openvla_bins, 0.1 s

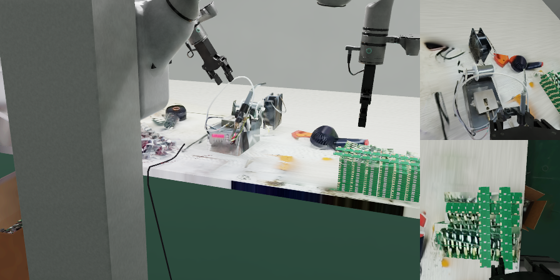R 374 -54 1178, -4 95 31, -31 29 -91, 43. L 40 -188 1454, 53 77 36, 65 -9 -76, 47. Camera 487, 0 -95 -30

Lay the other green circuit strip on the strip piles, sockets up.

done
